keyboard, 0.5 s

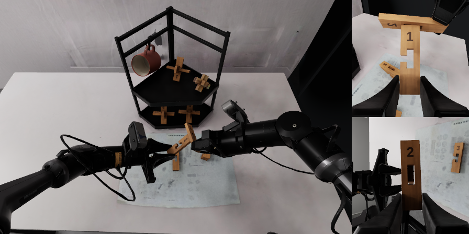R 58 474 233, -77 61 18, 64 77 10, 24. L -27 530 242, 90 35 24, 30 -11 -95, 24. Camera 715, -1 82 57, 100 1 0

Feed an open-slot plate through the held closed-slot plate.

R> x13 L> d2 r1 s5 x13
